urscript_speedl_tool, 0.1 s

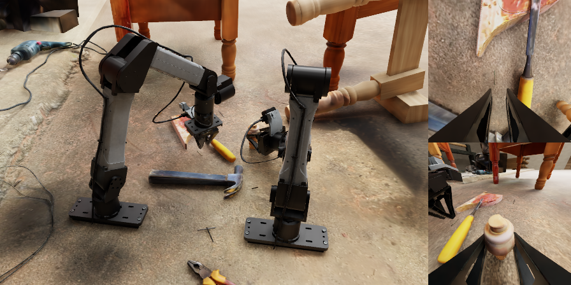R 124 638 972, -64 21 74, 76 1 65, 42. L -42 649 942, -5 98 16, 83 -5 55, 25. Camera 697, -1 57 82, 100 1 0

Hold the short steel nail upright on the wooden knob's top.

speedl(in_tool([0.000, 0.000, 0.000, 0.00, 0.00, 0.00]), a=5) # right
rq_move(255) # right
speedl(in_tool([0.000, -0.004, 0.004, 0.02, 0.01, 0.01]), a=5) # left
rq_move(187) # left
